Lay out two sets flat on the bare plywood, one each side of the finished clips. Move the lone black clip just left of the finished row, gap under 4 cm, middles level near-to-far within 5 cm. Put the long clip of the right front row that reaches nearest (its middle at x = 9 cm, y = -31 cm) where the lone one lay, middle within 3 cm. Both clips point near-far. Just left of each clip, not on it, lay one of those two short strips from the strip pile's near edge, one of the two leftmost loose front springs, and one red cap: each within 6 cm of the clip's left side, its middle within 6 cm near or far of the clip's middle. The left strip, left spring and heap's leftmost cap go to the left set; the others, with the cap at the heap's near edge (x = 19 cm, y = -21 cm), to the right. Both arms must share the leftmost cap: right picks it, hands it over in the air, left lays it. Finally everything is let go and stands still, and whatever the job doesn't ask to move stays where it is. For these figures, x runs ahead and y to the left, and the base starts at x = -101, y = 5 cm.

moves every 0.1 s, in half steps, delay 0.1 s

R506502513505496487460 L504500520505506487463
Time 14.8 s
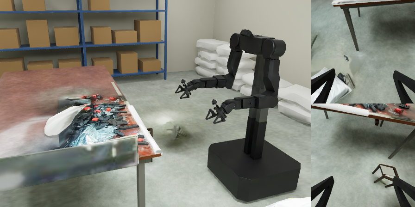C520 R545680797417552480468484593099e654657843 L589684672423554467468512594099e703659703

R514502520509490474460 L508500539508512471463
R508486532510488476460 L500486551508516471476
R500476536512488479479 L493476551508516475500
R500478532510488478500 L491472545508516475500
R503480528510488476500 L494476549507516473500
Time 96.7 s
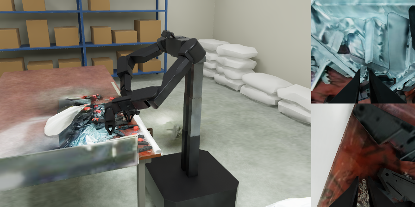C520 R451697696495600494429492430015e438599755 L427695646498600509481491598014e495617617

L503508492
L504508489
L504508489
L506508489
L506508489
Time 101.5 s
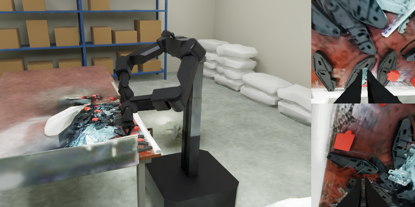C520 R452683671496600497421495438005e439595737 L460683616500600507470493595008e527608587

R498504476 L533482448e538466471
R497508478500506500500 L530480451
R496512480501508498500 L536484457
R500516475501508498500 L549484449497502501500
R500512481 L537484449
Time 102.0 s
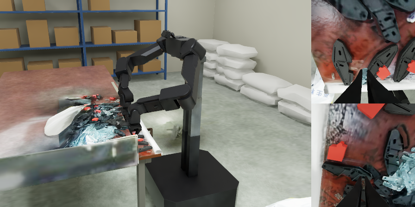C520 R451684665496600498420496441005e441596732 L470683605500600506471494595008e536603581

R501516490 L526478454
R498522493 L530480455
R498528493 L547482442
R499522497 L534482444
R497524501 L523498457497500501500
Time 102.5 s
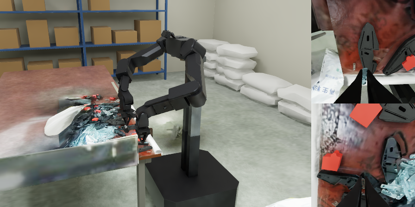C520 R452687662497600497418496443005e443598729 L482683594500600505471496595008e547598577

R497528503 L515514469
R501532504e514526496 L523522464
R502528507e513526498 L514524467496496501500e511510504
R502522505 L504518472496496501500e505512504
R496512499 L492516480
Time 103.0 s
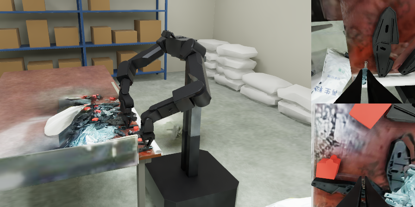C520 R452693662497600498419497442005e444602727 L489690589501600505472496596008e551598577

R494508498 L486510487
R499510497 L483508494
R500510500 L485506495
R499512502 L486504493
R501514503 L487506494
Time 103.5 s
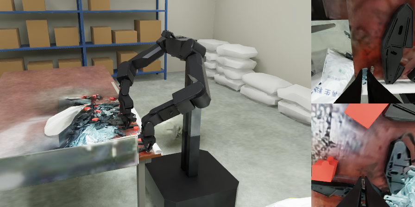C520 R452694662497600497418496442005e445603727 L489693588500600505471496596008e551600578

R501518504 L487508494
R501516503 L487506494
R501510503 L487498494
R499506502 L487494494
R499506502 L487492494
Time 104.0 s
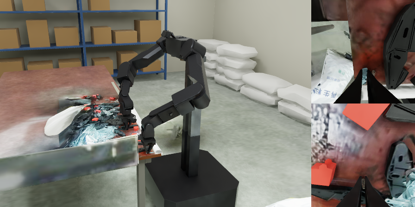C520 R452695661497600497418496443005e445604726 L488696588500600505471496596008e550601578

R499506502 L487492494
R499506504 L487492494
R501504503 L487494495
L489494496
L494496498
L494494498
